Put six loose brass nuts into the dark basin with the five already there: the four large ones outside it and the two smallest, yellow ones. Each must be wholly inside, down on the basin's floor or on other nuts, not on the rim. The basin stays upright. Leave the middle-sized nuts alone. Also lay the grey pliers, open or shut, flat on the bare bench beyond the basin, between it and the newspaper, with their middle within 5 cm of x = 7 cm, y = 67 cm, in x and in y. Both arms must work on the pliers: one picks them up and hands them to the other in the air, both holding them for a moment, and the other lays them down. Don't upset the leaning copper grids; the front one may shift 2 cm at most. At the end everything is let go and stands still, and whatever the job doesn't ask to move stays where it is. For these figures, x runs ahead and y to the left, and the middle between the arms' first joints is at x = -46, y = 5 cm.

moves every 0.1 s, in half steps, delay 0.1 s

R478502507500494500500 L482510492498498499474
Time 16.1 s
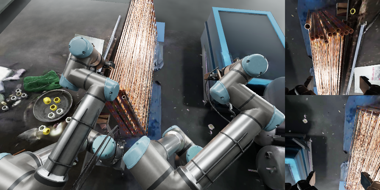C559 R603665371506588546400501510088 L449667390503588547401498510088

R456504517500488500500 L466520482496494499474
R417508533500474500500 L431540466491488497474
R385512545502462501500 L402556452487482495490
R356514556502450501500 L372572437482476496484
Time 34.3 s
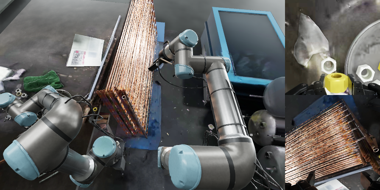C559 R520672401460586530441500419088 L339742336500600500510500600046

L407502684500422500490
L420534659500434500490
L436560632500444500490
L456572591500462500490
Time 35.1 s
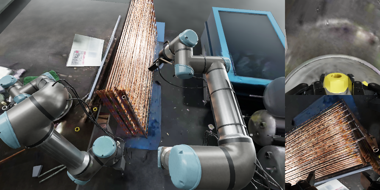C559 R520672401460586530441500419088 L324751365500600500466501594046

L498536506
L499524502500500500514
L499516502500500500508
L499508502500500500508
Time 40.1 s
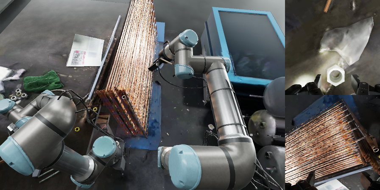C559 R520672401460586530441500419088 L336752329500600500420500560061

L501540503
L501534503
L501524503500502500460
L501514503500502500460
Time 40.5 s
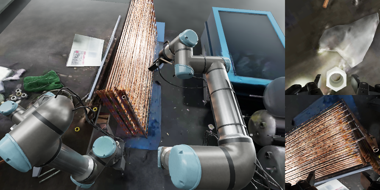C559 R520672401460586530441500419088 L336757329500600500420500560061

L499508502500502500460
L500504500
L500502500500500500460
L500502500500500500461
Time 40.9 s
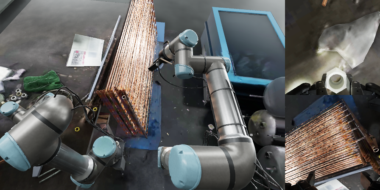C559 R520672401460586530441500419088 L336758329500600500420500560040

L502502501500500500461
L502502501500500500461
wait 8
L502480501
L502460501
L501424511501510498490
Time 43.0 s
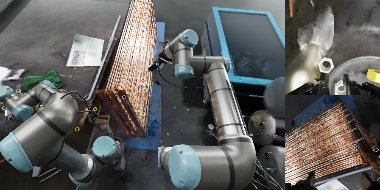C559 R520672401460586530441500419088 L335741344500600500453500588028

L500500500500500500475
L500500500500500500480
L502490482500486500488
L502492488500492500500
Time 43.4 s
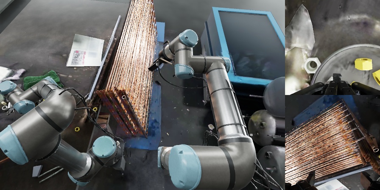C559 R520672401460586530441500419088 L334743351501600500470500595000

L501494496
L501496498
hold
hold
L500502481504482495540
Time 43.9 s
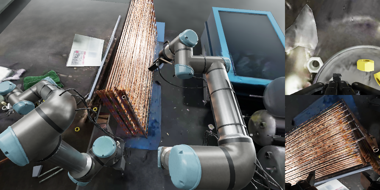C559 R520672401460586530441500419088 L335742349501600500467500594001

L500506462508466488540
L498512444515446482540
L499516430519430477540
L499520423520420473540
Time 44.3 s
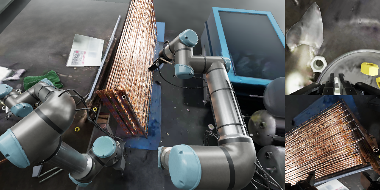C559 R520672401460586530441500419088 L335742346504600503456499590019

L498522419522414472531
L498520425520422473517
L498518432519430477517
L498514451512452483511
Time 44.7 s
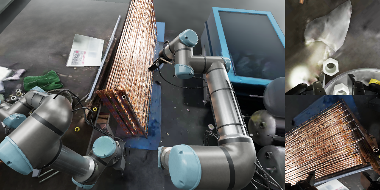C559 R520672401460586530441500419088 L334745336512598515429498570051

L498510468508468490500
L500508483504484495500
L499506491501492496500
L499504496
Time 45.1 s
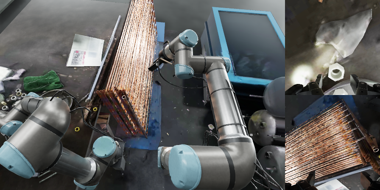C559 R520672401460586530441500419088 L334746332515597521418500557058

L501504498
hold
hold
hold
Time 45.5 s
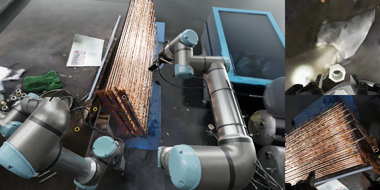C559 R520672401460586530441500419088 L334746331515597521417501556058

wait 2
L499516508501498503500
L500534513501494503500
L502548518501492503500
L506558519499492502500
L507556517500494500500
L508552513
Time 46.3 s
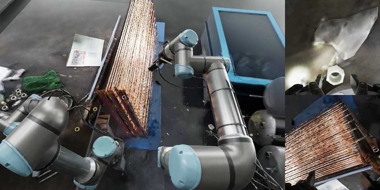C559 R520672401460586530441500419088 L334751333514597522416500554058

L507544511
L506536508
L504526506500500500460
L503516503500500500460
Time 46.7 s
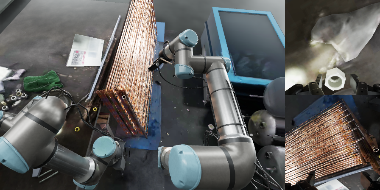C559 R520672401460586530441500419088 L335756334514597522415500553058

L504510501500500500460
L504506501
L502504501500500500460
L502502501500500500460
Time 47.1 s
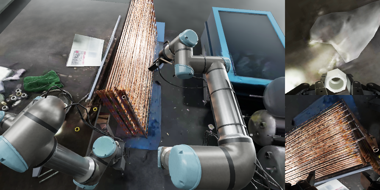C559 R520672401460586530441500419088 L335758335514597522415500553042

L503502499500500500460
L503502499500500500460
L503502499
L503502499
L503502499
L503502499
L503502499
L503502499
L503502499
L503502499
L503502499
L503502499
L503502499
L503502499
L501488485
L499474472
L495438465500510500490
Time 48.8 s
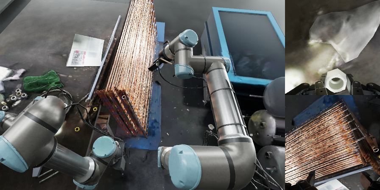C559 R520672401460586530441500419088 L335758335513597522415500553042

L488404462500522500490
L486394491500544500490
L487394521500564500490
L491418556500578500490
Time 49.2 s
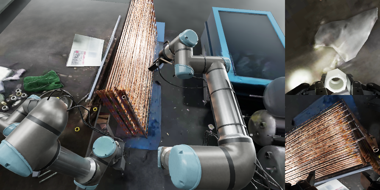C559 R520672401460586530441500419088 L334749331516597521420500560042

L496440581499588502490
L499462597499594502490
L502482604500596500490
L502498611500598500490
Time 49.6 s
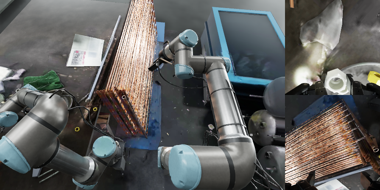C559 R520672401460586530441500419088 L333741339521597514445500584042

L503512613500598500490
L504538605500590500490
L504560594500582500490
L501570570500558500490
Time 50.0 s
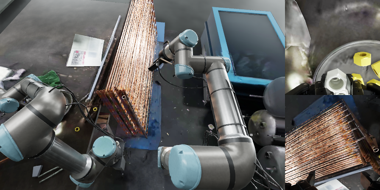C559 R520672401460586530441500419088 L333742352525597505482500598042

L501572547500538500490
L498564529500520500490
L499554516500510500490
L501546509
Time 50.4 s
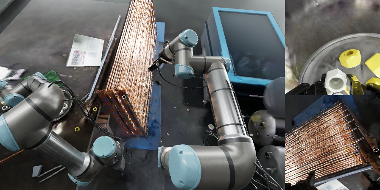C559 R520672401460586530441500419088 L334750359526597500502500600042

L501538503
L502526501500502500514
L500516500500502500508
L500510500500500500508
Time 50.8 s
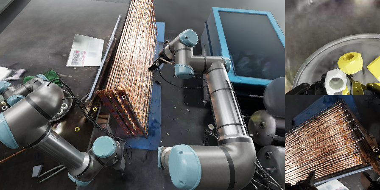C559 R520672401460586530441500419088 L334755360526597499503500600042

L500506500500500500508
L500504500500500500508
hold
hold
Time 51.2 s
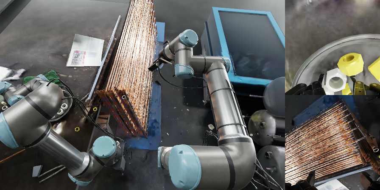C559 R520672401460586530441500419088 L334756360526597499503500600050

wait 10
L496478501
L490458499
L489424483
L488392468501500504500
L511398424501500509512
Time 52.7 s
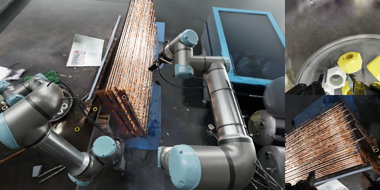C559 R520672401460586530441500419088 L333752359526597499503500600050

L536412383502500513512
L562440350500500517512
L581466327500498519512
L590482317501498522505
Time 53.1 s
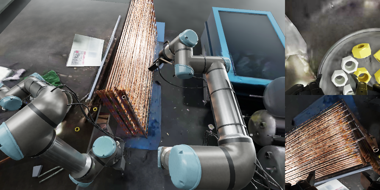C559 R520672401460586530441500419088 L336742348522598499503500600059

L594492312500498523500
L596496311500498523500
L597500309500498523500
L595506315500498523500
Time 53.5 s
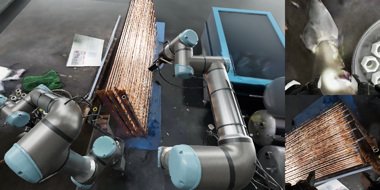C559 R520672401460586530441500419088 L347740325513599500503500600062

L593512322501498522500
L578532351500500519500
L562550380501500515500
L542558419501500511500
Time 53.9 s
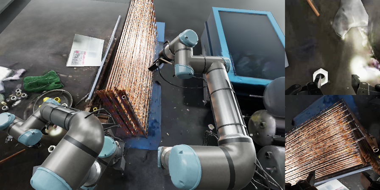C559 R520672401460586530441500419088 L357741306505600500502500600062

L526558450500500506500
L514542473
L507528486
L504516493
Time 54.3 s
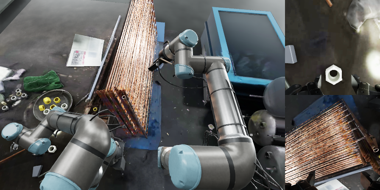C559 R520672401460586530441500419088 L362748297501600500502500600062

L501508496
L501504498
hold
hold
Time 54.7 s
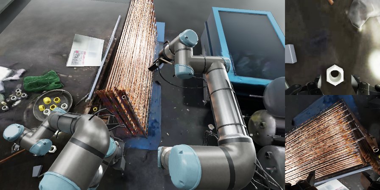C559 R520672401460586530441500419088 L362749296500600500502500600062

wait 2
L503512499500498500500
L504526499500496500500
L504534499500494500500
L504540499500494500500
L504538499
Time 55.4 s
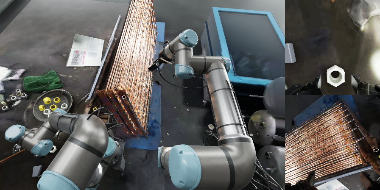C559 R520672401460586530441500419088 L363752296500600500501500600062

L504536499
L502532501
L502528501
L500520500500500500460
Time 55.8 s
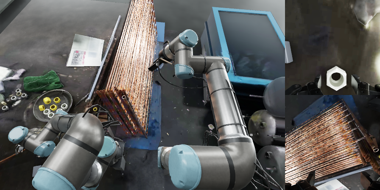C559 R520672401460586530441500419088 L363756296500600500499500600062

L500512500500500500460
L499506502500500500460
hold
L499502502500500500460
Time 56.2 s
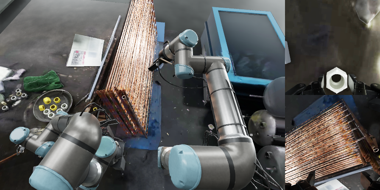C559 R520672401460586530441500419088 L363758296500600500499500600045

L500502500500500500461
L502500501500500500461
L502500501500500500461
hold
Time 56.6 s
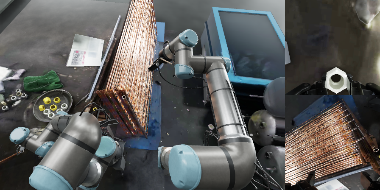C559 R520672401460586530441500419088 L363758296500600500499500600040

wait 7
L502480501
L502458501
L500418517500502500490
L495384532501504503490
L491386582501512503490
L489398625502518501490
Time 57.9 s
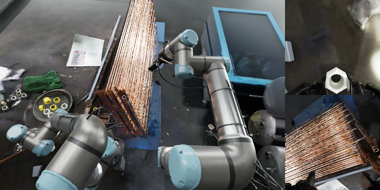C559 R520672401460586530441500419088 L363753297500600500500500600040

L487430667500522500490
L486456694500526500490
L485474710500528500490
L485486717500530500490
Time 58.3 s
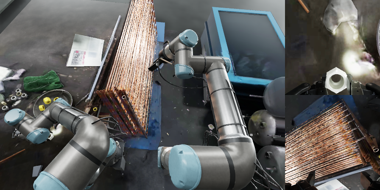C559 R520672401460586530441500419088 L361741315500600500508500600040

L485492721500532500490
L485494723500532500490
L484496725500532500490
L484498725500532500490
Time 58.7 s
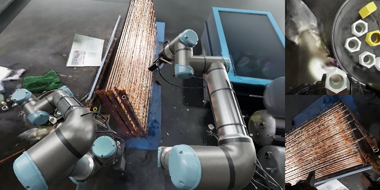C559 R520672401460586530441500419088 L359740341500600500521500598040

L484506719500530500490
L486516715502528501490
L487542680502524501490
L490564647502520501490
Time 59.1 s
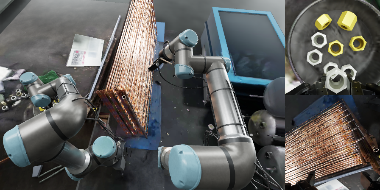C559 R520672401460586530441500419088 L357741367500600500533500594040

L493574601500514500490
L496576566500508500490
L498566537
L499556521
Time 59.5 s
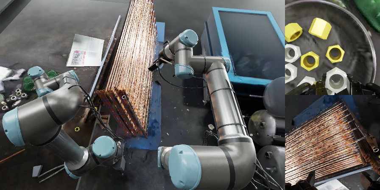C559 R520672401460586530441500419088 L356749381500600500539500592040

L501544511
L501538504
L501526503500500500514
L499516502500500500508
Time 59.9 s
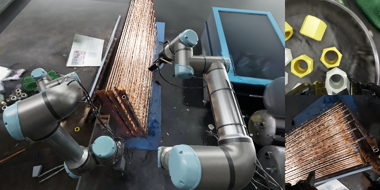C559 R520672401460586530441500419088 L356755382500600500540500592040

L499508502500500500508
L499504502500500500508
L500500500500500500508
hold
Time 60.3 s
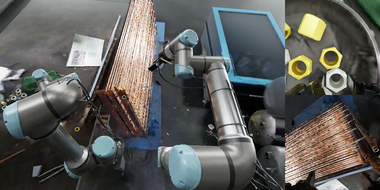C559 R520672401460586530441500419088 L356757383500600500540500592049

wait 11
L502478501
L502456501
L515420482
L527388465502498501500
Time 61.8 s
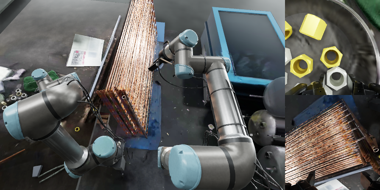C559 R520672401460586530441500419088 L356755382500600500540500592048

L559398421502492501500
L586416384500488500500
L610448352500484500500
L625472333500482500500
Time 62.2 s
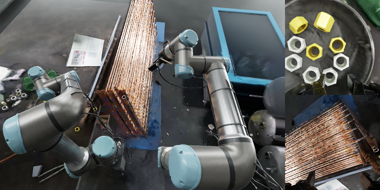C559 R520672401460586530441500419088 L362743374500600500537500593048

L632488323500480500500
L636498318500480500500
L634506320500480500500
L631512321500482500500
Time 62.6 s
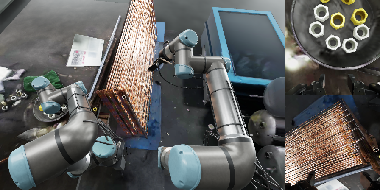C559 R520672401460586530441500419088 L378740354500600500530500595048

L612532346500484500500
L595552372500486500500
L564560412500490500500
L540564444500494500500
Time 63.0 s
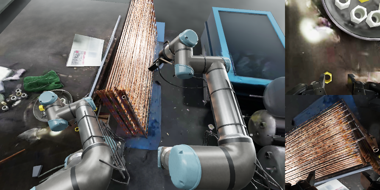C559 R520672401460586530441500419088 L392742335500600500523500597048

L520548471
L511532487
L504518493
L503510497
